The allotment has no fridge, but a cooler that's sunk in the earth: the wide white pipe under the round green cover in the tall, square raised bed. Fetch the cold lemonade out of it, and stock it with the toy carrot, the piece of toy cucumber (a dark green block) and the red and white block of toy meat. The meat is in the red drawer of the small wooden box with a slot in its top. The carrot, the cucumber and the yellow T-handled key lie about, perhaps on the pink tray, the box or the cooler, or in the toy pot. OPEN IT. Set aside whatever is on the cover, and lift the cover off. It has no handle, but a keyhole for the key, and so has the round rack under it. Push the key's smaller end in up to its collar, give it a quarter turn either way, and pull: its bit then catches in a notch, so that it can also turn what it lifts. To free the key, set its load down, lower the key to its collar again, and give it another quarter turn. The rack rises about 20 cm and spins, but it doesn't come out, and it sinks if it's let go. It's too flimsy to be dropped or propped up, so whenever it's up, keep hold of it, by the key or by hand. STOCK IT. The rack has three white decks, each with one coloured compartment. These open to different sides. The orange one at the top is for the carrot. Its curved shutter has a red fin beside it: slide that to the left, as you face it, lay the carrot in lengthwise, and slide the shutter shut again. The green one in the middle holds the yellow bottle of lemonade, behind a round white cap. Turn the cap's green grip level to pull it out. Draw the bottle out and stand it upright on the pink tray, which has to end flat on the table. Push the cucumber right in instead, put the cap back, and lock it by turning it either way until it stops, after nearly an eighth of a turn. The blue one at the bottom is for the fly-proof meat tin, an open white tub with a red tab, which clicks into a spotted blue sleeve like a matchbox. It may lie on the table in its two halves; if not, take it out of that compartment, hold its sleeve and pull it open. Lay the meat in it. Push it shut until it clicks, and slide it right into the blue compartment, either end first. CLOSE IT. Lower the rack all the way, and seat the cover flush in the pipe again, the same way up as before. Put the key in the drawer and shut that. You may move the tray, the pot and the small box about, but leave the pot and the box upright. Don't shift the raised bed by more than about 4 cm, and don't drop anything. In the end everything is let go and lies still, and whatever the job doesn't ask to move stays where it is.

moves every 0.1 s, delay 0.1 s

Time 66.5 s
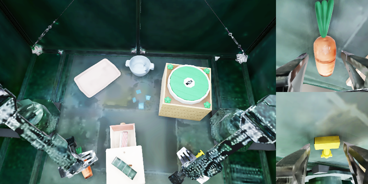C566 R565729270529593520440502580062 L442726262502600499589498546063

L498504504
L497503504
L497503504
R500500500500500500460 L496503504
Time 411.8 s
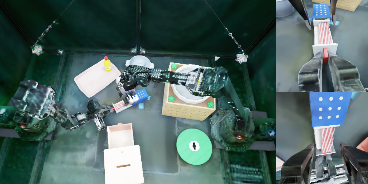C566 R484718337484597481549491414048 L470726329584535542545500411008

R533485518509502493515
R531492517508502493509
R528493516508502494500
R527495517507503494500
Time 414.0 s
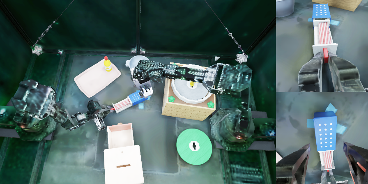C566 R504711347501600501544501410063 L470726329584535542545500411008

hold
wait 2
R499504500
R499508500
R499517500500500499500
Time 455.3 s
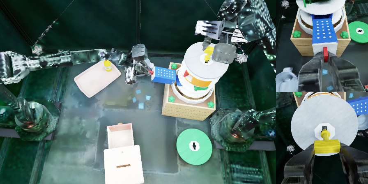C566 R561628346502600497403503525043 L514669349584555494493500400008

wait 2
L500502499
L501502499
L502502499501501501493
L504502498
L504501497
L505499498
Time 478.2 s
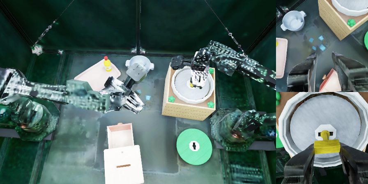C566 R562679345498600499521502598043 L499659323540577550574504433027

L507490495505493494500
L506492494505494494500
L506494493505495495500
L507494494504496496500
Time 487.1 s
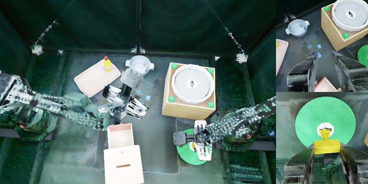C566 R564708284498600497502503600043 L500651319542566562584499445027

R507509501501499497490
R507507501
R508507501502499497490
R507507502502499497490
R507507502502499497490
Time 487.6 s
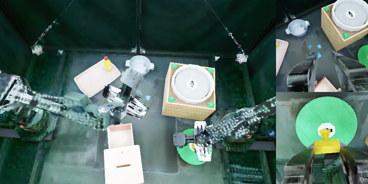C566 R564709283498600497502503600043 L500651319542566562584499445027

R505505501
R503503500
R502501500
hold
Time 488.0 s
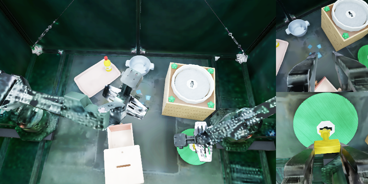C566 R566710283500600498501502600043 L500651319542566562584499445027

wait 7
R500501500
R500502500
R501504501
R501506502
R502507503500499500490
R502507503
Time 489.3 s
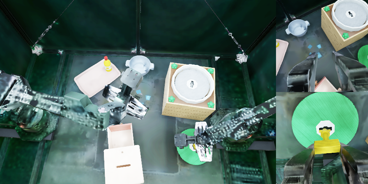C566 R567712284500600499501501600043 L500651319542566562584499445027

R501506503
R500504502
R499502502
R499501502
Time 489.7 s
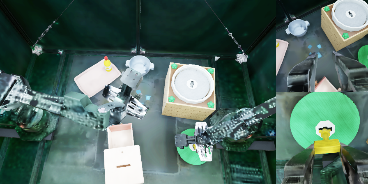C566 R567713284500600498500502600043 L500651319542566562584499445027

R499501502
R499501502
hold
hold
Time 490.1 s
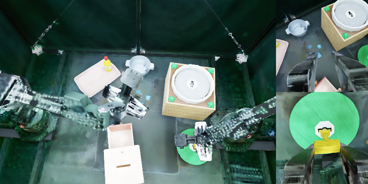C566 R567714284500600498500502600043 L500651319542566562584499445027

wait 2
R500501500
R501502500
R501503500
R501503500
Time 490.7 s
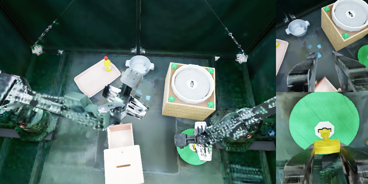C566 R567714285500600498500502600043 L500651319542566562584499445027

R500504500
R500504500
R501504500
R501504500
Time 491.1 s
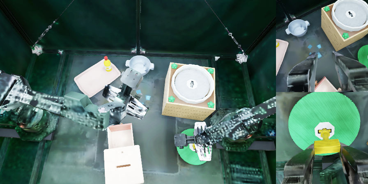C566 R567715285500600498500502600043 L500651319542566562584499445027

R500505500
R500504500
R500503500
hold
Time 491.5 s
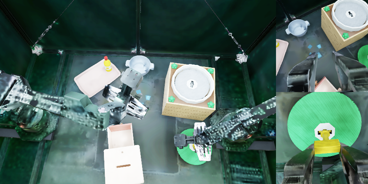C566 R567717285500600498500502600043 L500651319542566562584499445027

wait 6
R500501500
R500502500
R500504500
R500505500
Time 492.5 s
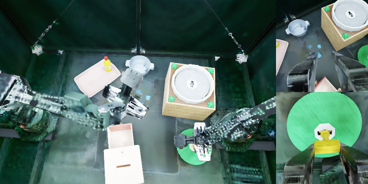C566 R567717285500600498500502600043 L500651319542566562584499445027

R499504499
R499504500
R500502500
hold
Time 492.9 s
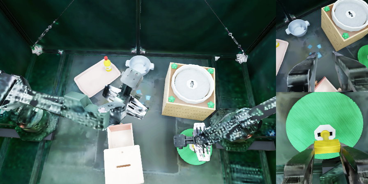C566 R567719285500600498500502600043 L500651319542566562584499445027

R501502500
hold
R500501500499490501490
R500501499499479501490
R499501499499466501490
R499502499500459501490
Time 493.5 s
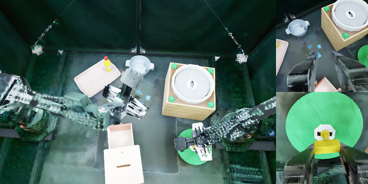C566 R567719285500600498482502598043 L500651319542566562584499445027

R499501499500455501490
R500501499500454501490
R500501499500453500490
R500501499500453500490
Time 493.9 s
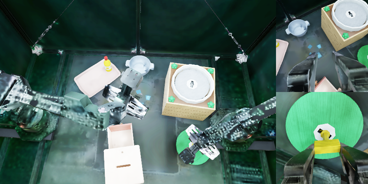C566 R567719285501600497432503573043 L500651319542566562584499445027

R501501499500453500490
R502502499500454500490
R501501499500461501490
R502502499500467500490
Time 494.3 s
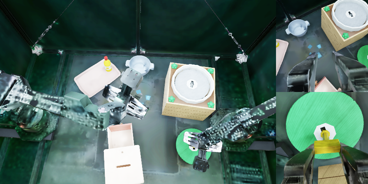C566 R566719285502600497403503523043 L500651319542566562584499445027

R501501499500481500490
R501501499500492500490
R502502499
hold
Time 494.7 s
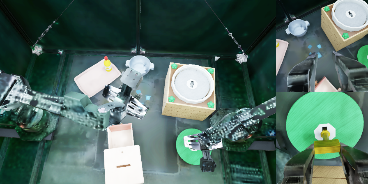C566 R566719285502600498400502501043 L500651319542566562584499445027

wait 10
R501499499
R501496499
R501490499
R501485499
R499477498
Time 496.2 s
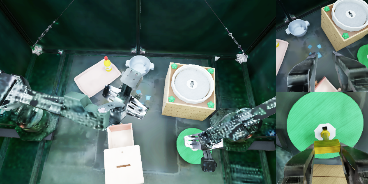C566 R567718286503600499400503501043 L500651319542566562584499445027

R496471497
R495459497499503502490
R493450497499506502490
R492440500499510501490
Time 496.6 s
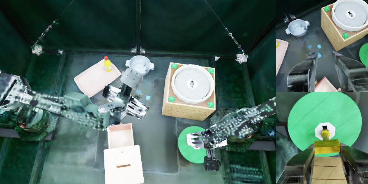C566 R567708286504600499400504502043 L500651319542566562584499445027

R489433501498513501490
R489430506498516501490
R489429508498518502490
R490431515499519502490
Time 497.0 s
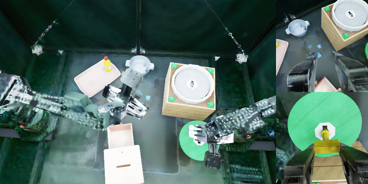C566 R564687288504600498402504517043 L500651319542566562584499445027

R490433519499520502490
R491439526499522502490
R492445531498523501490
R493458534498522501490
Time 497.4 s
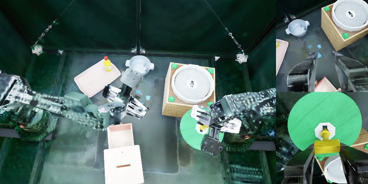C566 R562666296503600498409504541043 L500651319542566562584499445027

R494468535499521501490
R495476529499516502490
R496484530499514502490
R496489534499514502490
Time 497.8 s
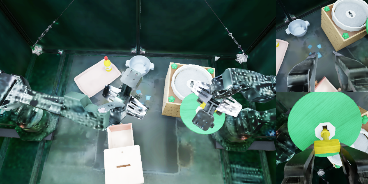C566 R561657308503600496421504561043 L500651319542566562584499445027

R496492535499514502490
R497496536499514501490
R497500537500513501490
R497503539500514502490
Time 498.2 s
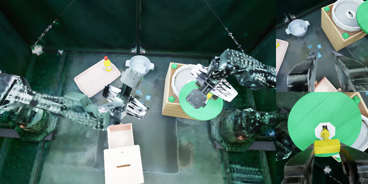C566 R561656321503600495433505574043 L500651319542566562584499445027

R497501526500509502490
R497504526500508502490
R497506526500508502490
R497507529500509502490
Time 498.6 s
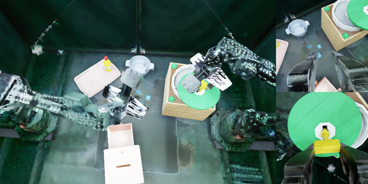C566 R562659332502600495443505582043 L500651319542566562584499445027

R499506523500507502490
R498505517500505501490
R498505513500504501490
R499505512499503501490
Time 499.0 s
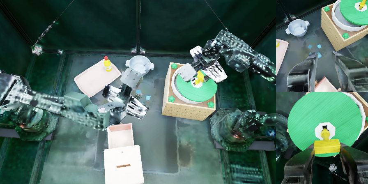C566 R562662341501600495451505587043 L500651319542566562584499445027

R500504510499503501490
R499503508
R499503505500502501490
R498502505
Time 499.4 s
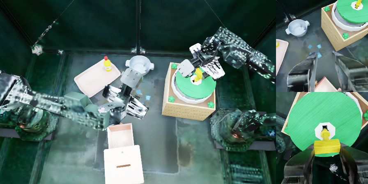C566 R562664344500600495453505588043 L500651319542566562584499445027

R499502506500502501490
R500503506
R499501504
hold
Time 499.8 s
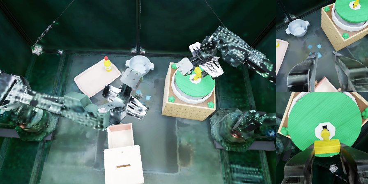C566 R562665346500600495455504589043 L500651319542566562584499445027

R499498499
R499498499
R499498498
R499498499
R499498499
R499498499
R500498500
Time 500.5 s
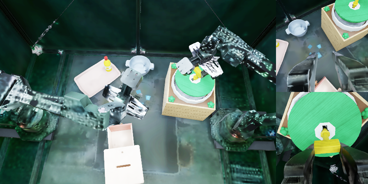C566 R562665347499600495455504589043 L500651319542566562584499445027

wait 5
R500500500
hold
R500502499
R500504499
R500505498
R501506498
R501505499
R501504498
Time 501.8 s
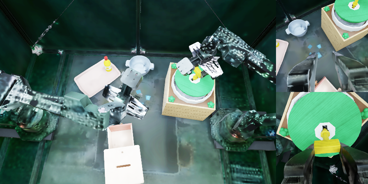C566 R562665347498600496455503589043 L500651319542566562584499445027

R501504498
R501503499
R501504498
R501502499
hold
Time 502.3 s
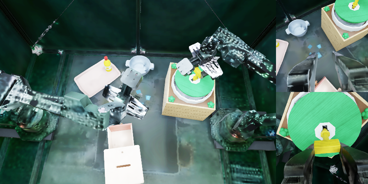C566 R562666347499600495455504589043 L500651319542566562584499445027

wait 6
R499500499
hold
hold
hold
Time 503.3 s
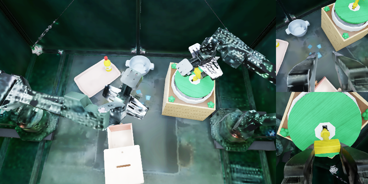C566 R562666346499600495455504589043 L500651319542566562584499445027

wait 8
R500501499
hold
R501503500
R501504500
R501505500
R501505501
R501505500
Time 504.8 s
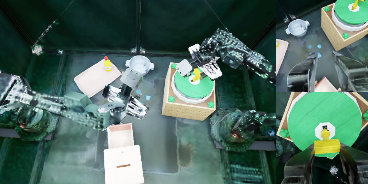C566 R562667346499600495455504589043 L500651319542566562584499445027

R501505499
R501506500
R501506500
R501505500
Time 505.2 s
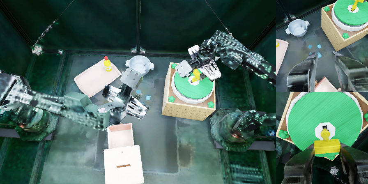C566 R562669346499600495455504589043 L500651319542566562584499445027

R501506499
R501506499
R501506499
R501506500
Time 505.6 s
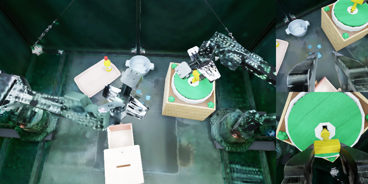C566 R562671346499600495455504589043 L500651319542566562584499445027

R501505500
R501504499
R501504500
R501503500
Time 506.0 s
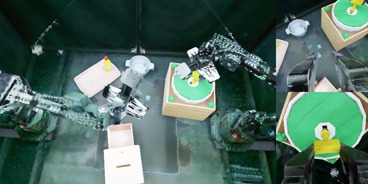C566 R562672346499600495455504589043 L500651319542566562584499445027

R502502499
R501502499
R501502499
R501502499
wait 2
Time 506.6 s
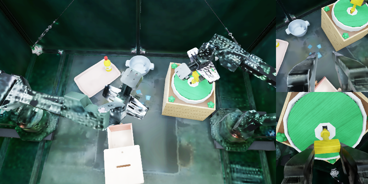C566 R562673346499600495455504589043 L500651319542566562584499445027

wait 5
R500500500
R500502500
R500503500
R500504500
R500503500
R500503501
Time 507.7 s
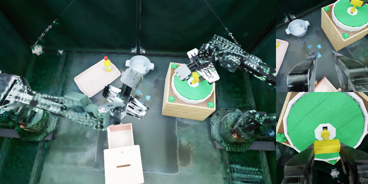C566 R562674346499600495455504589043 L500651319542566562584499445027

hold
hold
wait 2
R500501500500503500490
R500500500500506500490
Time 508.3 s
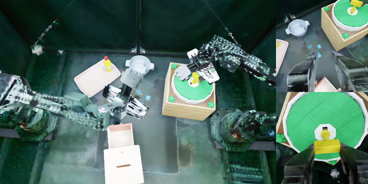C566 R562674346499600495455504589043 L500651319542566562584499445027

R500501500499512499490
R500500500500517499490
R499500500500520500490
R500500500500521500490
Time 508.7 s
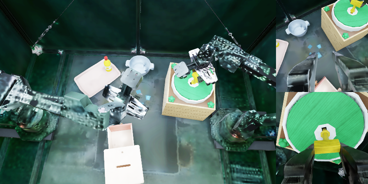C566 R562674346498600496470504595043 L500651319542566562584499445027

R500500500500521500490
R500501500499521500490
R500501499499522499490
R500500499499522500490
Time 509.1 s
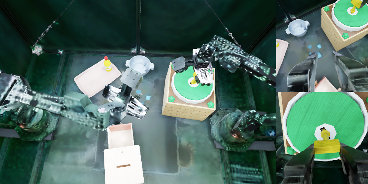C566 R562674345498600496496504600043 L500651319542566562584499445027

R500501499500522500490
R500501499500522500490
R500501499499521500490
R500501499499521500490
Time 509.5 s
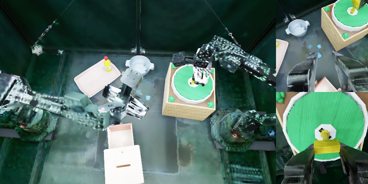C566 R562674345497600497524503597043 L500651319542566562584499445027

R500501498499521500490
R500500499500522500490
R500500498499522500490
R500500498499522500490
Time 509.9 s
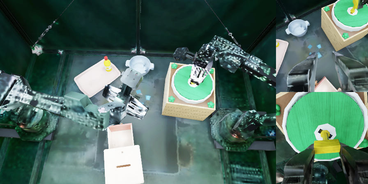C566 R562674345496600498549503587043 L500651319542566562584499445027

R500501498499522500490
R499501498500522500490
R499500498500521500490
R499501498499521499490
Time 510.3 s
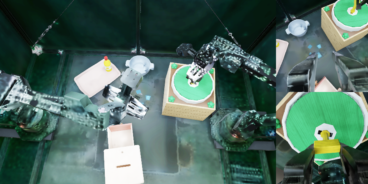C566 R562674345496600499571503570043 L500651319542566562584499445027

R499501498499520499490
R499501498499519500490
R499501498500514500490
R498501498500510500490
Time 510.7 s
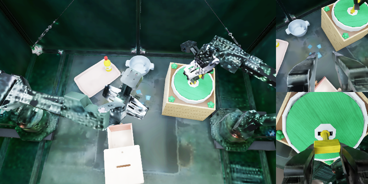C566 R562674344496600500586503550043 L500651319542566562584499445027

R499501498499506500490
R499501498
R498500498
R499500498
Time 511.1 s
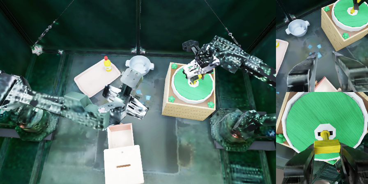C566 R562674344497600501590503545043 L500651319542566562584499445027

R499501498
R498500498
R498500499
R499501498
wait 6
R499500499
R500500499500499500490
R500500500500498500490
R500499500
R500498500500498500490
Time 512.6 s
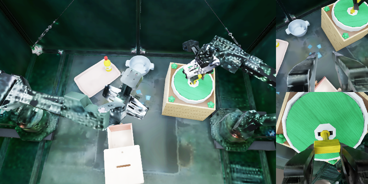C566 R562674344496600501590503544043 L500651319542566562584499445027

R500495501
R499494500
R499491500
R500490500
